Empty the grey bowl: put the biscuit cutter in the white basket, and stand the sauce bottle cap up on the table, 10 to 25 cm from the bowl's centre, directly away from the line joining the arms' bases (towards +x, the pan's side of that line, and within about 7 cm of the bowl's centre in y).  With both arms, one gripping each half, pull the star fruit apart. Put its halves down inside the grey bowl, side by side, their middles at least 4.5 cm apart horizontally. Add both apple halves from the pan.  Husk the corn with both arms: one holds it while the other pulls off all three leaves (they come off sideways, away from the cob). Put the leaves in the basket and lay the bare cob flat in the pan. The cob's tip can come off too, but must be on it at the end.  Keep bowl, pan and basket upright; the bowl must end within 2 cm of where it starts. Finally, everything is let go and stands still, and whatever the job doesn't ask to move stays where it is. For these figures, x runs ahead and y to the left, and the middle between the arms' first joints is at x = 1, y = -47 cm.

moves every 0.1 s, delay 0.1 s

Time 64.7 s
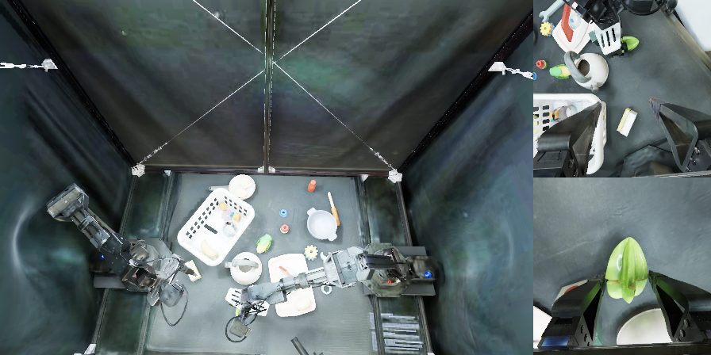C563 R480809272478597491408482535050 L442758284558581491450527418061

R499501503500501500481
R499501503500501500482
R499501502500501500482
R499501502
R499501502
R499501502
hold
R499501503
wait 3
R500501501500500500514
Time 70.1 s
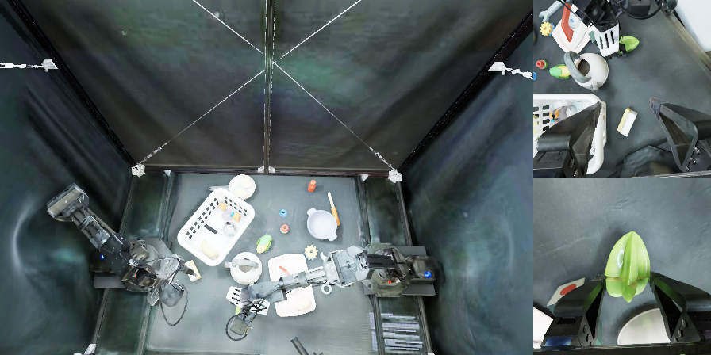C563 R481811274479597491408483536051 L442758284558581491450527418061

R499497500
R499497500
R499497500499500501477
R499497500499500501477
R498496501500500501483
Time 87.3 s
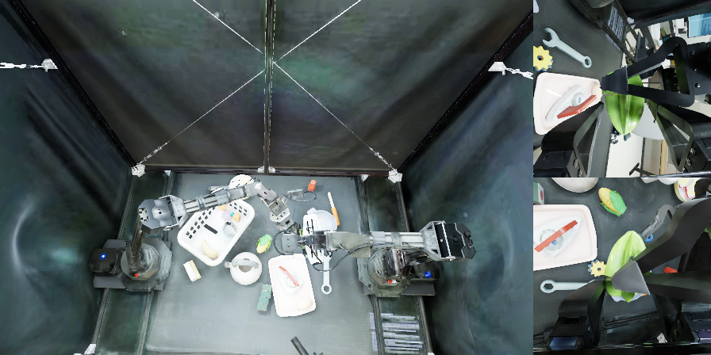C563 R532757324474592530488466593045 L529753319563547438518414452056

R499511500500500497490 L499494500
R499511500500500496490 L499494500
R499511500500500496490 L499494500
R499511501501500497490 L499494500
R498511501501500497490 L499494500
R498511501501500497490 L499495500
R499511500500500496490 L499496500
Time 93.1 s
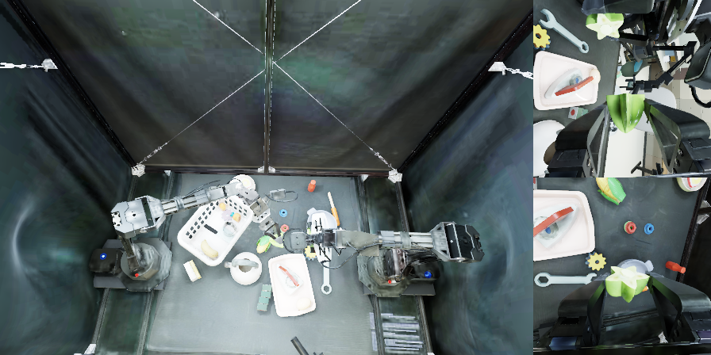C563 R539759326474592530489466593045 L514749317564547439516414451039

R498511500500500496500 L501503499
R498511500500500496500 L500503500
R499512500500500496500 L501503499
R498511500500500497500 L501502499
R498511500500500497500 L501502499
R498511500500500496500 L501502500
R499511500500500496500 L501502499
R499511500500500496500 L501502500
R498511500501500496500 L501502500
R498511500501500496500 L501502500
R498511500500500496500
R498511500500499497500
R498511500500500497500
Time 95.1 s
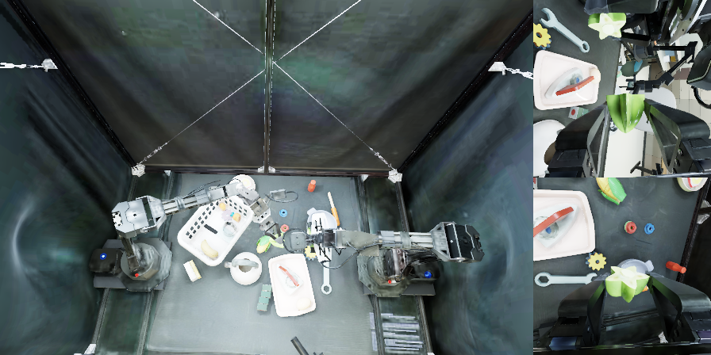C563 R540759326474592530489467594045 L515750317563548439517415451039

R522512488497501492500 L510522509512500504500
R525512485497501490500 L511520509513500503500
R530513483496501489500 L512521511514500503500
R531513483497500489500 L512521512514500503500
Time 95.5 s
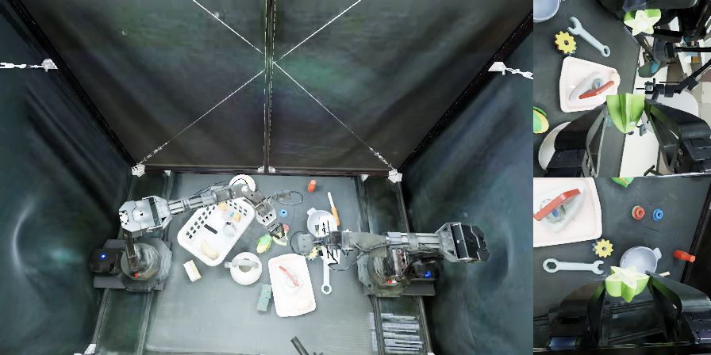C563 R548759322480594527489471595045 L518758322561560448522424439040

R533512484497501488500 L514522514516500503500
R536512483496501487500 L517524518518500503500
R527511487497500489500 L513517513514500502500
R526510488497500490500 L514516516516500501500
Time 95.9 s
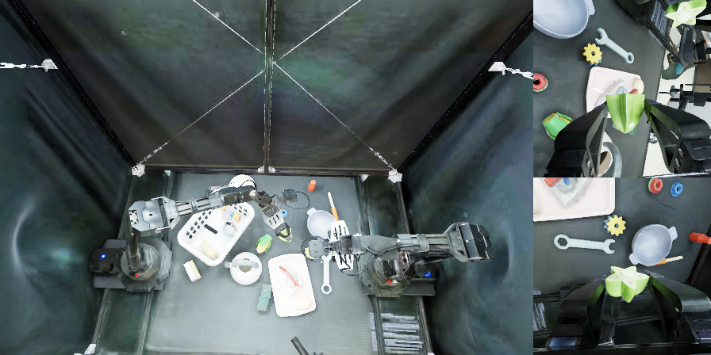C563 R558760317488597523488476596045 L522766327559570458526435428040

R528511488498500489500 L517518520519500501500
R528510488498500489500 L521520523522500501500
R525509489498500490500 L523518523523501500500
R515509493499500492500 L525513523523501498500
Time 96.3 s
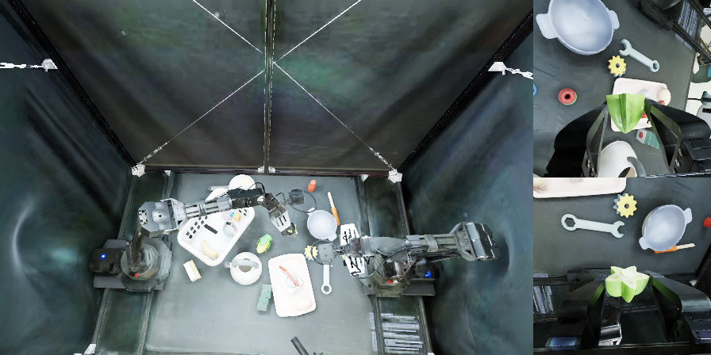C563 R568760313495598519487480597045 L527773333557578474528452417040

R507510496500500493500 L525510524523501497500
R502511498500500494500 L526508523523501497500
R501510499500500494500 L527506522523502496500
R500510499501499495500 L532505519523503495500
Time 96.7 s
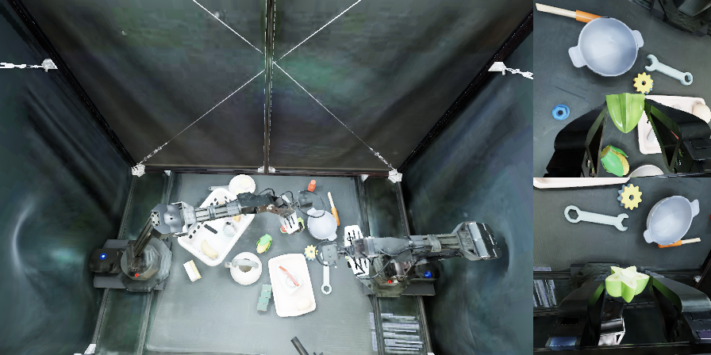C563 R571759312497598517487482598045 L536780343558582497527478406040

R500510500501499495500 L536505519523504495500
R500510500501499495500 L538509512518503495500
R499510500501500495500 L534510507512502496500
R499509500501499495500 L527507504507501497500
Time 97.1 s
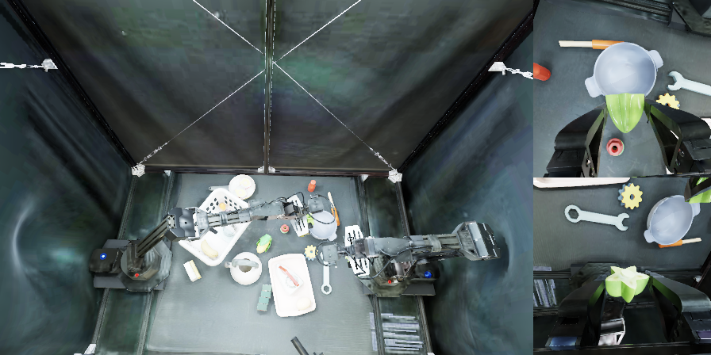C563 R572760312497598517487482598045 L546784348560579512524497403040

R499509500501499494500 L521505502504501497500
R499509500501500495500 L517504501503500498500
R499509500501500495500 L514503500
R499509500501499495500 L512502499
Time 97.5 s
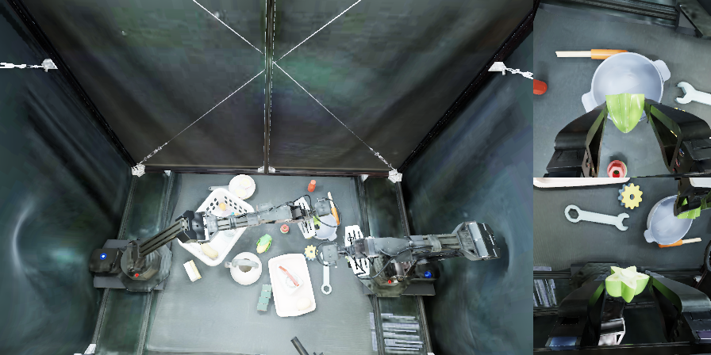C563 R572760312497598517487483598045 L554790349561577516523502403040

R499510500501499494500 L510496498501501497500
R499510500501499495500 L508497498
R499509500501500495500 L508495499
R499509500501500495500 L508496498
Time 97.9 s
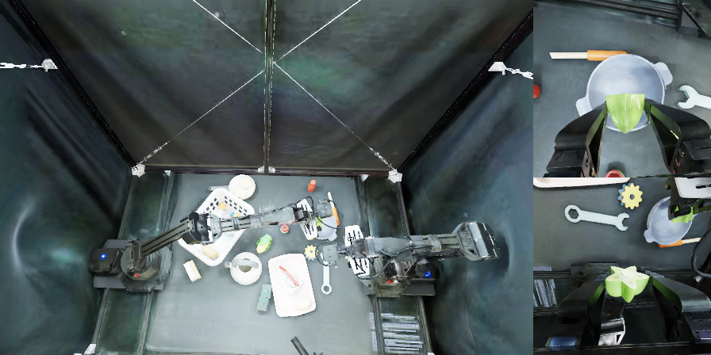C563 R572760312497598517487482598045 L556794349561577516523501403040

R499510500501499494500 L508497499
R499509500501499495500 L508497499
R499509500501499495500 L506494498
R499509500501500495500 L504490498
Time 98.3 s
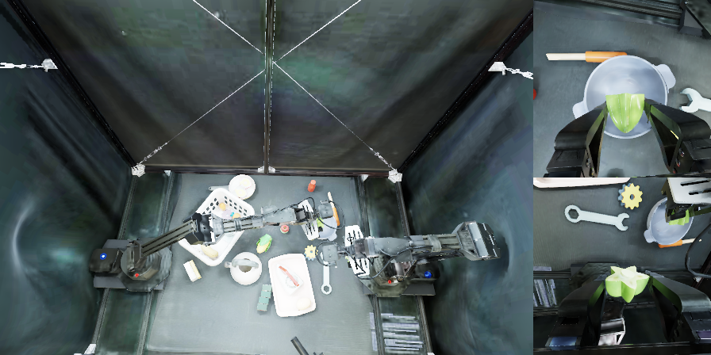C563 R572760312497598517487482598045 L558796349562577516523501403040

R500510500501500494500 L504489498
R499509500501499495500 L504489498
R499509500501500495500 L504490498
R499510500501500495500 L503490498
R499509500501499495500 L503489498
R499510500501499494500 L503489498
R499509500501500495500 L503489498
R499509500501500495500 L503489498
R499509500501499495500 L503489498
R499510500501499494500 L503489498
R499510500501499495500 L502491499
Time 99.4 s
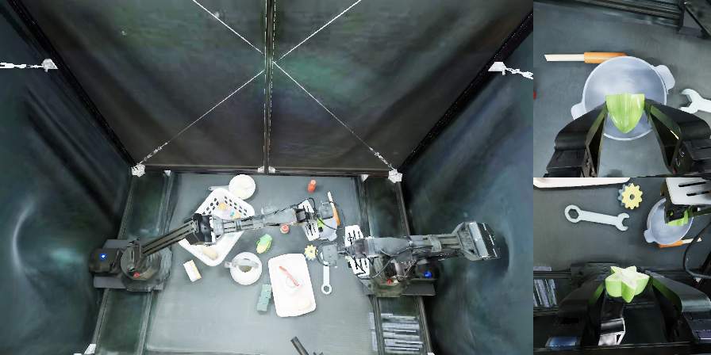C563 R572760312497598517487482598045 L558796349562577516523502403040

R499509500501500495500 L502491500
R499510500501500495500 L501491501
R499509500501499495500 L501491501
R499509500501499495500 L501491501
R500510500501499494500 L501491501
R499509500501500495500 L501491501
R500510500501500494500 L501491501
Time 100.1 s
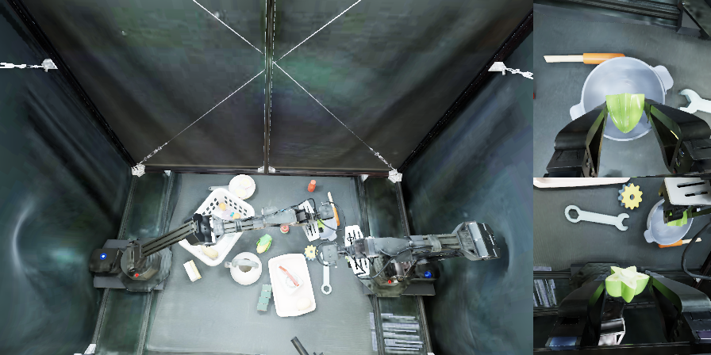C563 R572760312497598517487482598045 L559796348562577516522502403040

R499509500501499494500 L501493500
R499509500501499495500 L501496500
R499509500501500495500 L500498500
R499509500501500495500 L500498500
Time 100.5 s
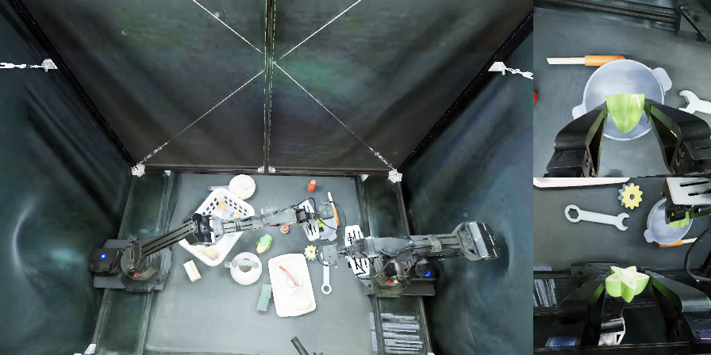C563 R572760312497598517487483598045 L559794349563576516522502403040

R499510500501499495500 L500498500
R499510500501499494500
R499509500501500495500
R499509500501500495500
R499509500501499495500
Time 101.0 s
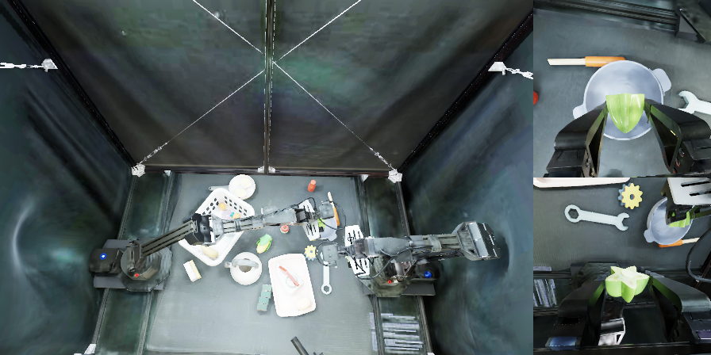C563 R572760312497598517487483598045 L559794349563576516522502403040

R499510499501499494500
R499509500501499495500
R499509500501500495500 L501507502500500502500
R499509500501499495500 L502513504500500504500
R499510500501500495500 L502515504500500504500
R499510500501499495500 L501523503500500504500
